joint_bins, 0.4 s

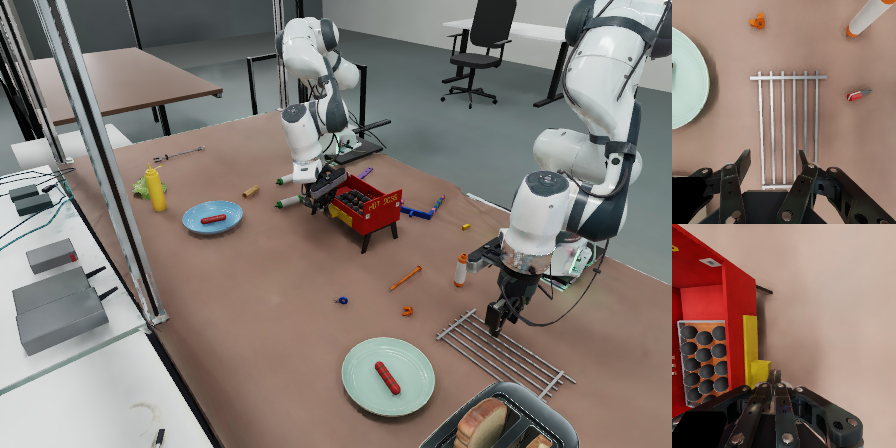R joints 30 42 21 -84 -3 116 -37, 430 -4 101, -26 2 -97, 96 -6 -26, 1. L joints 1 -1 13 -147 0 148 103, 434 632 116, 1 0 -100, -100 -1 -1, 60. Camera 1126 908 806, -53 -65 -55, -78 63 0

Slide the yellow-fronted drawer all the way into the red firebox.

127 129 128 141 128 116 126 0 128 136 128 128 125 136 130 176
